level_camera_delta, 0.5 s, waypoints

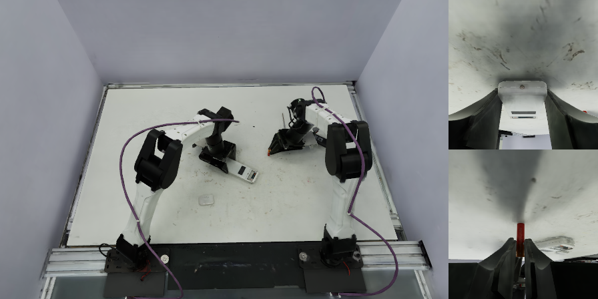R 176 917 560, -33 94 -6, 20 0 -98, 9. L 1 936 509, 13 99 -7, 49 0 87, 54. Camera 950, -1 85 52, 100 2 0

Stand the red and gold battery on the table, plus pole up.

R492502499497501507494 L503502502500498499481
